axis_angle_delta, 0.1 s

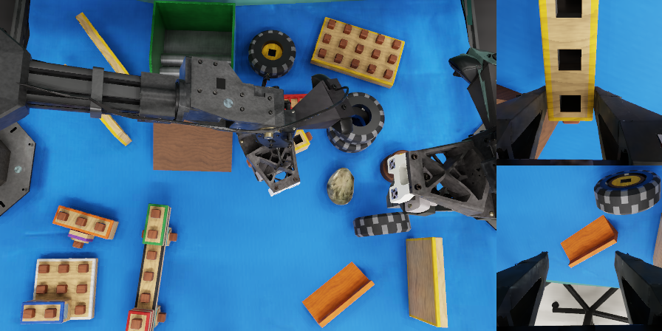R -73 -196 228, -6 21 -98, -5 -98 -21, 46. L 19 -23 64, 0 -4 -100, -91 -42 1, 31. Camera -134 11 681, 21 -2 -98, 1 -100 2

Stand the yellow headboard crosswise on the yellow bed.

right position: 1.1 0.8 0.3; rotation: 0.79 -0.09 0.61 19.8; gripper: 4.6
left position: -0.5 -0.6 5.1; rotation: -0.96 -0.10 -0.24 22.2; gripper: 1.7
